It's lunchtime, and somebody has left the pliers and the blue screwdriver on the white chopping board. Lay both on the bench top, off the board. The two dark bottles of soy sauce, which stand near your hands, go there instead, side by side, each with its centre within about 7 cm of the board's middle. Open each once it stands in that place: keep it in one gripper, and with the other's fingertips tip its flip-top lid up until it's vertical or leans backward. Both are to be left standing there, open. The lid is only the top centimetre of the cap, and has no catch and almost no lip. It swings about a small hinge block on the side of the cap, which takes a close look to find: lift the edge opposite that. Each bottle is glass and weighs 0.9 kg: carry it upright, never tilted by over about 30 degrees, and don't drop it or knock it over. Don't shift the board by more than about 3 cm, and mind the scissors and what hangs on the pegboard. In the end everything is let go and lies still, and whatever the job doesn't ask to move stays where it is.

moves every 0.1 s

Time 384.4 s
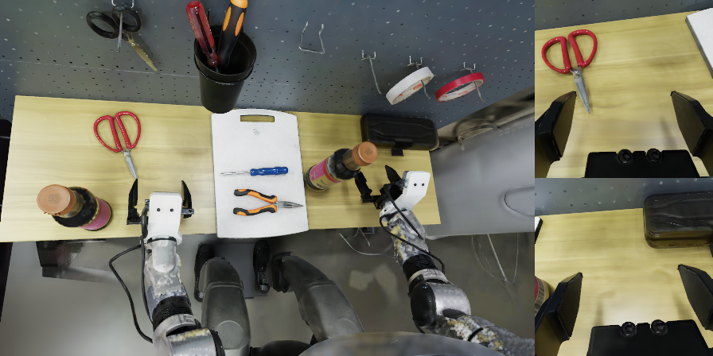C571 R604663297486544589599506512083e598610227 L485663282488542590598517505083e501611214

L507500499498505502500
L514500498496509504500
L525500497492517507500
L532499497490522509500
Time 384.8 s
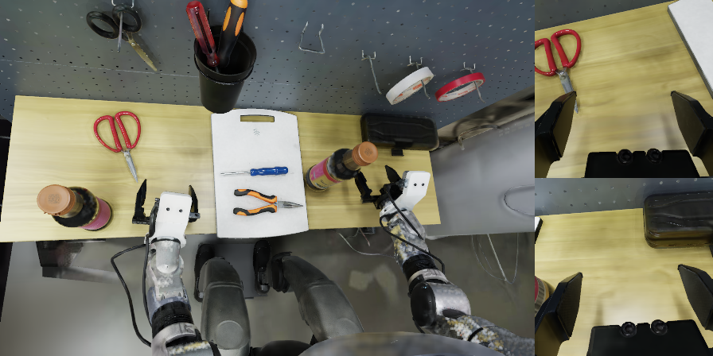C571 R604663297486544589599506512083e598610227 L490663281497548588597521491083e501611210

L538498496488525510493
L540499495488526510493
L540499495487527511493
L540500494487527511500
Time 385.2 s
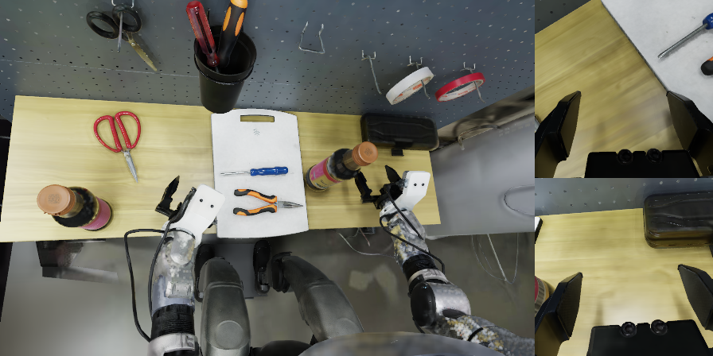C571 R604663297486544589599506512083e598610227 L504663280518561577586528457074e498610207

L539500492487526511494
L539500492487526511500
L538500492487526511495
L538500491487527512500
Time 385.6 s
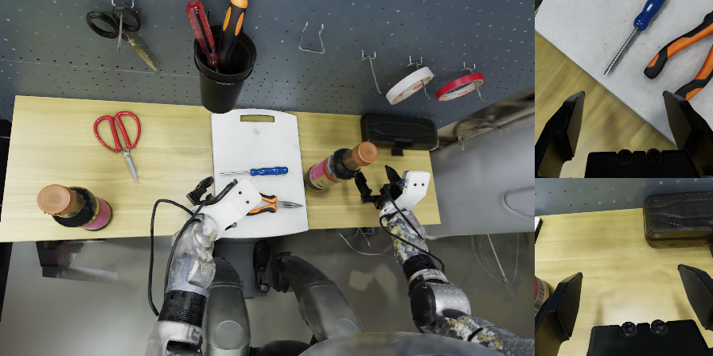C571 R604663297486544589599506512083e598610227 L519663278532575557563528428068e497610211

L537501490487526512500
L536501490487526512500
L535501489487526511500
L535501489487526511500
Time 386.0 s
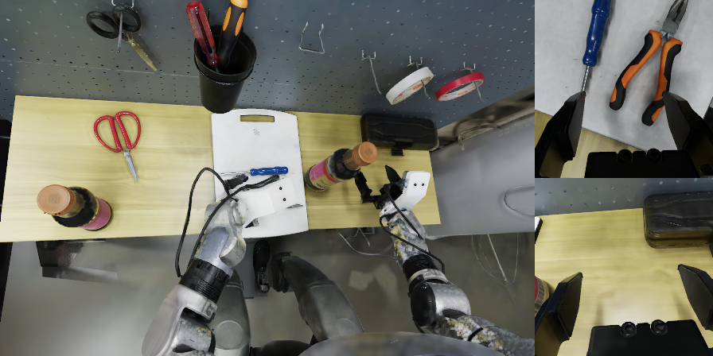C571 R604663297486544589599506512083e598610227 L533662277538587533532521408067e498609222

L533503489487525512500
L532503489487524512500
L523503490489519510500
L516503492492514508500
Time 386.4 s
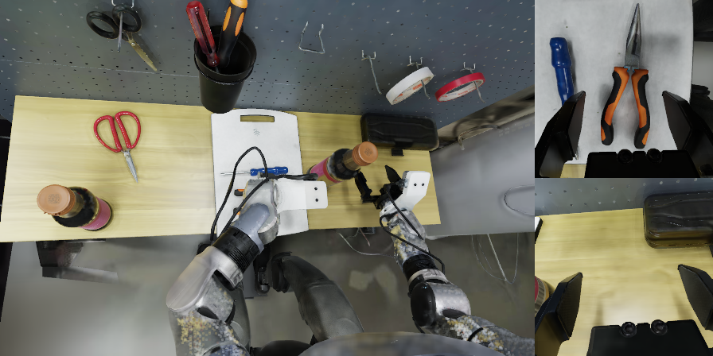C571 R604663297486544589599506512083e598610227 L544663274533594510504510401067e504607233

L508502496495507504500
L503500500498503502500
L502498502
L502497503
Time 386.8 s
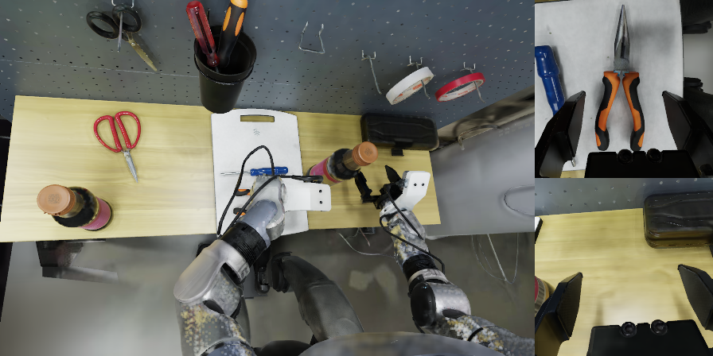C571 R604663297486544589599506512083e598610227 L545664273531595505499506400067e506607235

L501497504
L501497504
L501497504
L501498503
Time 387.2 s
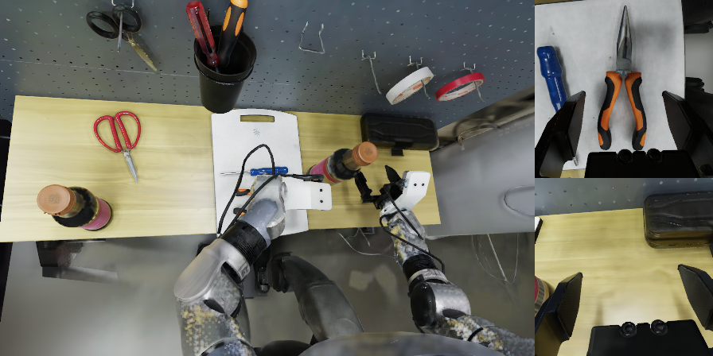C571 R604663297486544589599506512083e598610227 L545663273531595506499506400067e506606235

L501499502
hold
hold
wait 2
L502509500
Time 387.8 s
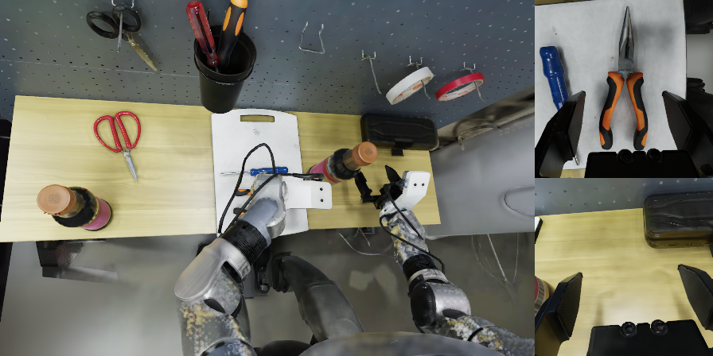C571 R604663297486544589599506512083e598610227 L545663274531595506499507400067e507606236

L504519500
L505523499500501500500
L503522499
L502517498
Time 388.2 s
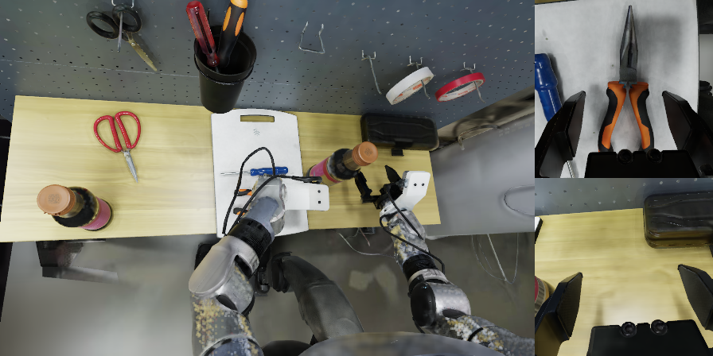C571 R604663297486544589599506512083e598610227 L547670274530595506498507400067e511606237

L502513498
L501509498
L501507498
L501504498500501499460
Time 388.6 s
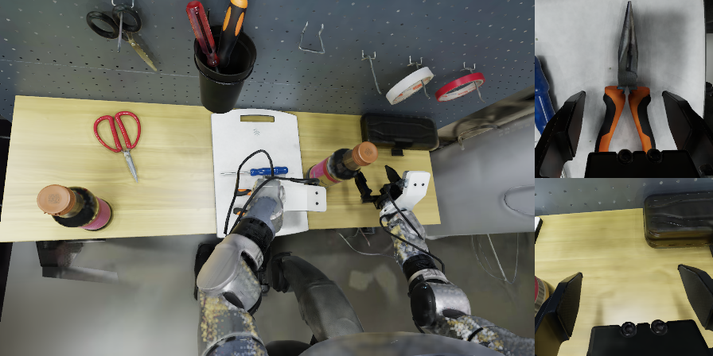C571 R604663297486544589599506512083e598610227 L547673274530595506498507400059e513606238

L501502498500501499460
L502500499500500499460
L501501499499500499460
L501501499499500500460
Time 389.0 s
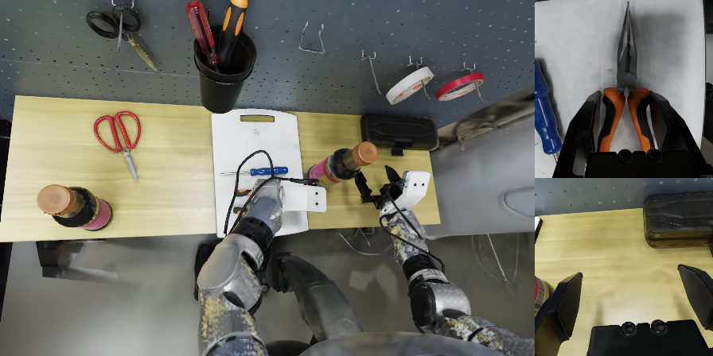C571 R604663297486544589599506512083e598610227 L547673274530595506497507400041e513606238

L501501499500500500460
hold
hold
hold
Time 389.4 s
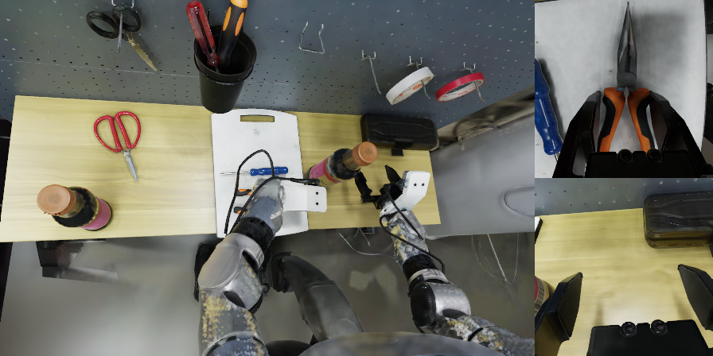C571 R604663297486544589599506512083e598610227 L547673274530595506497508400041e513606238

hold
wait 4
L499488498
L499476499
L488469505500491499490
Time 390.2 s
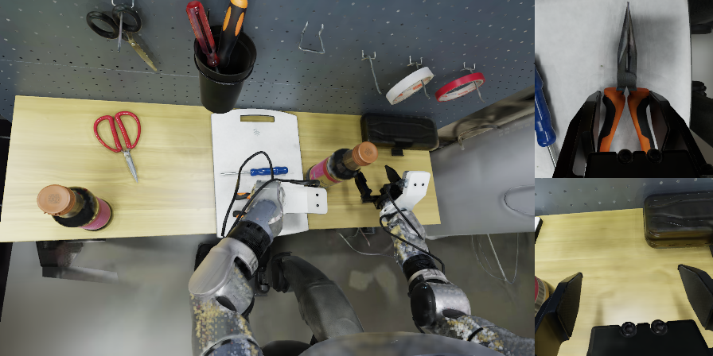C571 R604663297486544589599506512083e598610227 L546670272531595504499505400041e510607235

L476470512502481499490
L464480514502473499490
L459487517503470500490
L457492518503468500490
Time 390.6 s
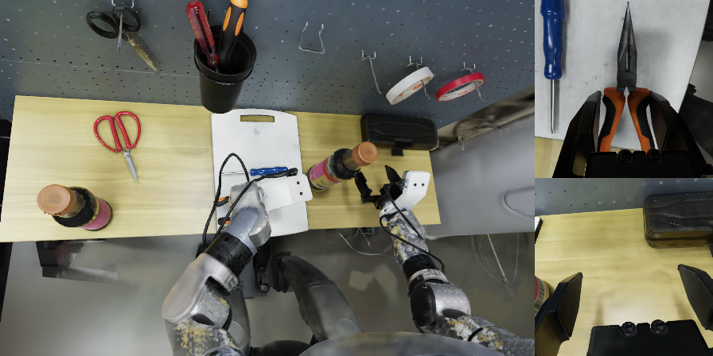C571 R604663297486544589599506512083e598610227 L534665273527595513529504404041e503608230

L455494518503467500490
L453494518503467500490
L452495517503468500490
L452495517502468501490
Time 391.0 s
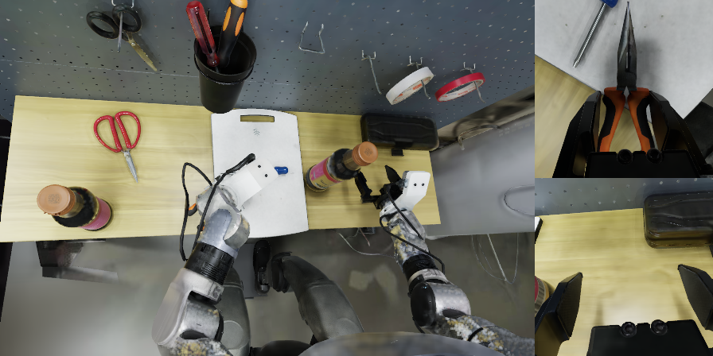C571 R604663297486544589599506512083e598610227 L518665276520595523563506423041e500609225

L451495516502467501490
L449496514502467501490
L449498512501467500490
L449498512501467500490
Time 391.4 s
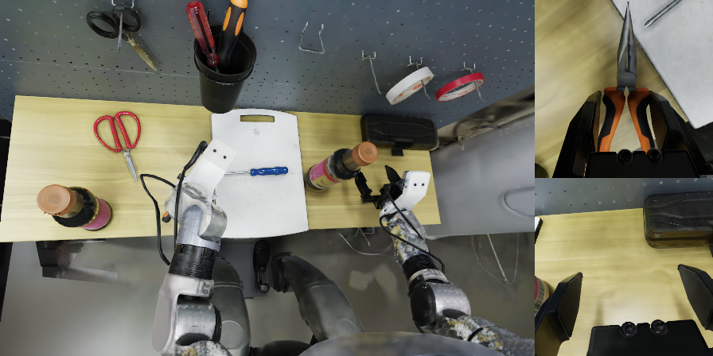C571 R604663297486544589599506512083e598610227 L502665279509595529588506453041e499609225

L449498512501467501490
L456507510501472501490
L464517508501477501490
L478522505501487500490
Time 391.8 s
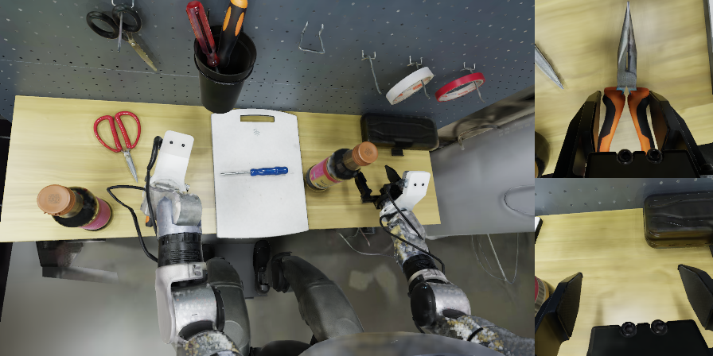C571 R604663297486544589599506512083e598610227 L488669281499595530598507483041e500608229

L489521504501495501490
L494515503
L496510504
L496506505
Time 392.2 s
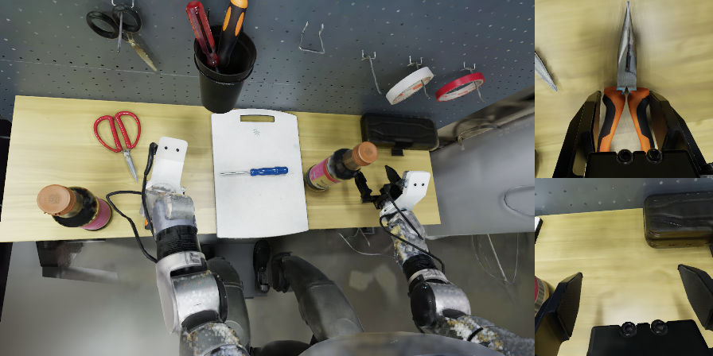C571 R604663297486544589599506512083e598610227 L487675281498596529599507485041e501606233

L497503506
L497501504502500500519
L497501500501500500519
L498501499500500500515
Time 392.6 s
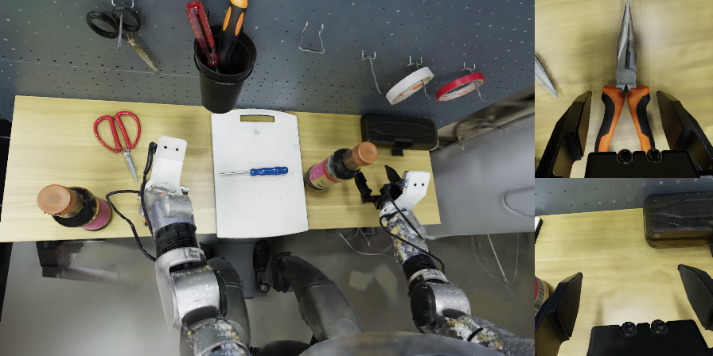C571 R604663297486544589599506512083e598610227 L487676281498595531599507485057e501606234

L498499502
L498499502
L497498502
L497498501
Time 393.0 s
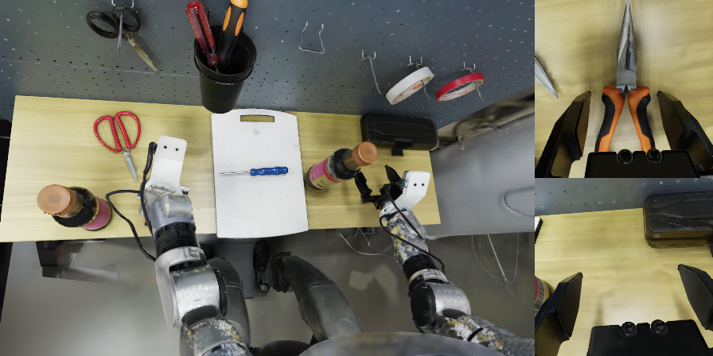C571 R604663297486544589599506512083e598610227 L487676282498595531599507485058e501606234

L498498501
L498499502
L499499501
hold
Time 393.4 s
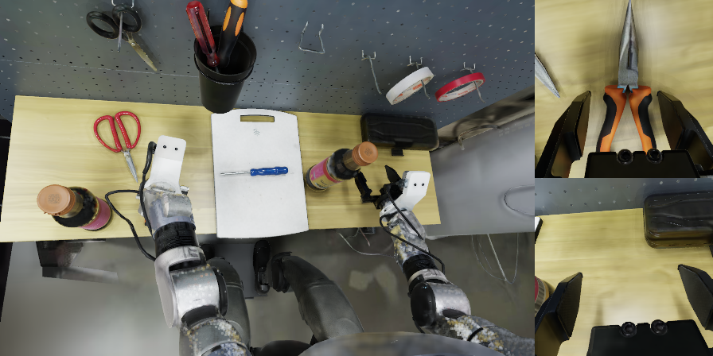C571 R604663297486544589599506512083e598610227 L487676282498595531599507485058e501606234

L499499501
hold
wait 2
R498498496 L500489500
R496496493 L500477500
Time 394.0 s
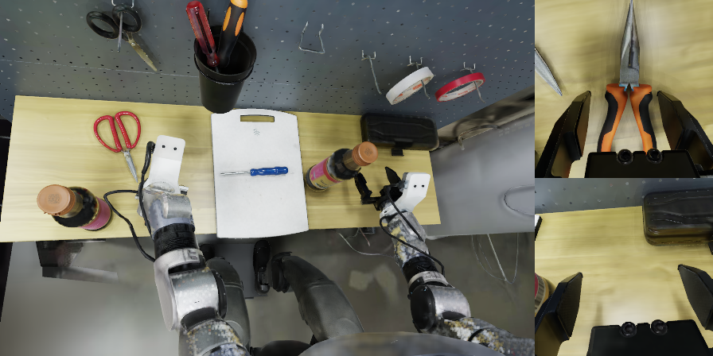C571 R604664295487544589599505512083e598611224 L486674281498595531599506486058e500606233

R492491490501501499500 L511469503502508502500
R489488489 L523468505504516504500
R486484485502501499500 L534477505506524506495
R485482483503501498500 L540487505507528506495
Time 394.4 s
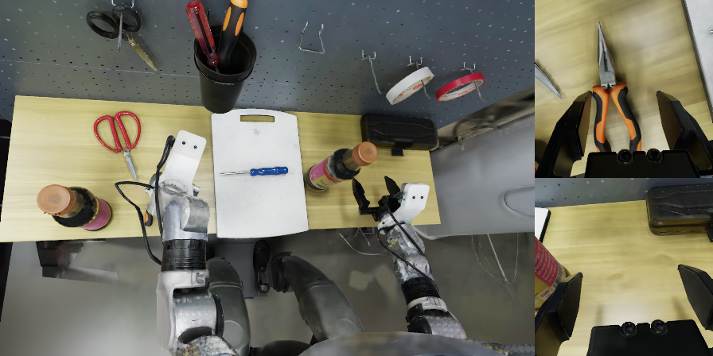C571 R601661288489545589599504510083e597612213 L494665282500594535594512467055e500609226

R482481480503501498500 L542494505508529506493
R481480480503500498500 L544495505508530506495
R476483482504496499500 L545495505508530506494
R471485484505493499500 L544496504508530506500
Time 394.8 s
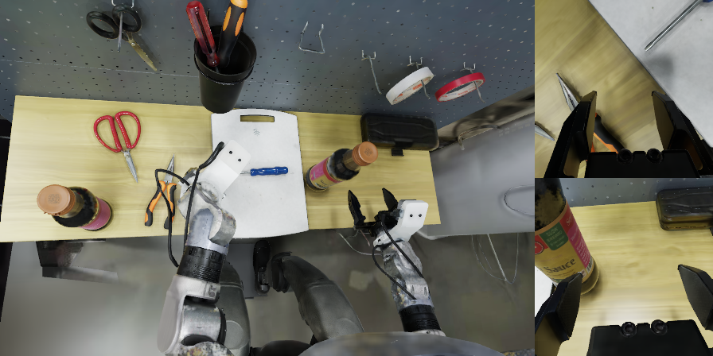C571 R595656280489542590599503511083e594611201 L508664284507591541575522438047e501610224

R469491489505490499500 L543496503508530506495
R468493493505488500500 L543497502507530506500
R472496495504488500500 L543496503507530506500
R475500494503489500500 L544496503507530506500
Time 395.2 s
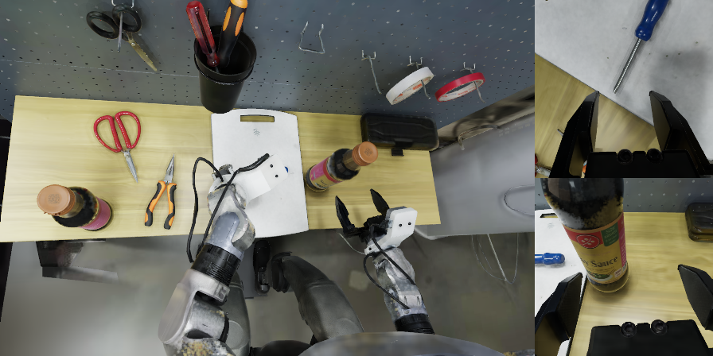C571 R585653278478537590597502523083e593611198 L523663286516588544547533418043e502609226

R480502494502491500500 L541498501507529506500
R484502495501493500500 L539498501507528505500
R490501496501496501500 L533499500505523504500
R495500497 L526499500504517503500
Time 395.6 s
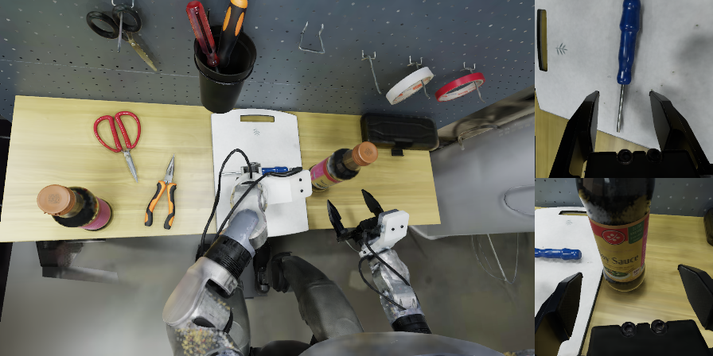C571 R581653277471535589595502530083e593611198 L535662287524587544518541410043e503609229

R497501498 L516499499502509501500
R498501498 L508499500501504500500
R498501498 L504498501
R498501498 L504498502
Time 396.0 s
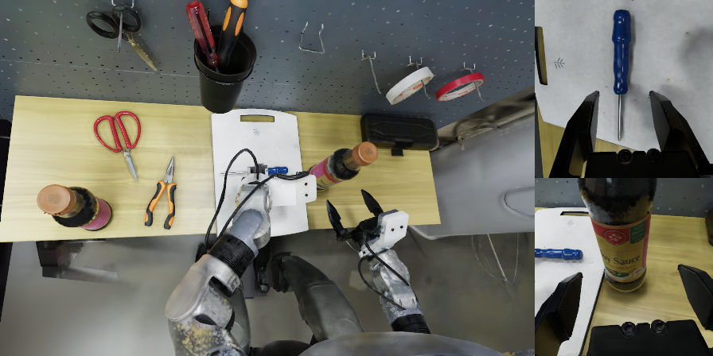C571 R581653277471535589595502530083e593611199 L537662287525587543513541410043e504608230

R499501498 L504498502
L503498502
L502498501
L501498501
